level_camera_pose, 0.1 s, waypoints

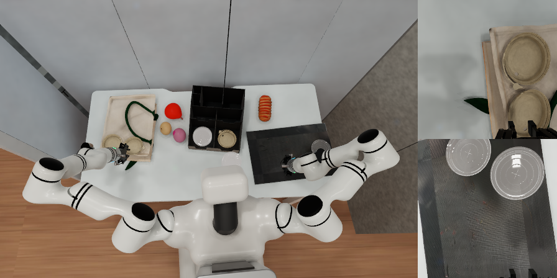R 328 1200 304, -1 97 23, -1 23 -97, 22. L -383 1158 355, 6 94 34, 15 -34 93, 23. Camera 1278, -1 94 34, 100 1 0
R582800326499597523499523403022 L404789339506594534515466593023

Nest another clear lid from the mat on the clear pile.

R594802323499597525499525403023
